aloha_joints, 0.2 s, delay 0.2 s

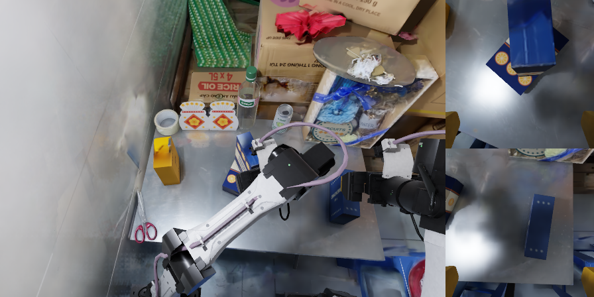R joints -12 76 98 -83 -5 -12, 272 -275 317, 50 -1 -86, 1 -100 2, 94. L joints -52 117 128 -93 -28 -69, 310 -33 243, 45 20 -87, 34 -94 -4, 94. Camera 53 52 866, 47 3 -88, 5 -100 -1
[-0.900, 2.034, 2.230, -1.623, -0.490, -1.199, 1.00, -0.216, 1.320, 1.711, -1.448, -0.087, -0.201, 1.00]

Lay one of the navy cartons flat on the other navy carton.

[-0.901, 2.068, 2.204, -1.551, -0.558, -1.243, 1.00, -0.216, 1.320, 1.711, -1.448, -0.087, -0.201, 1.00]
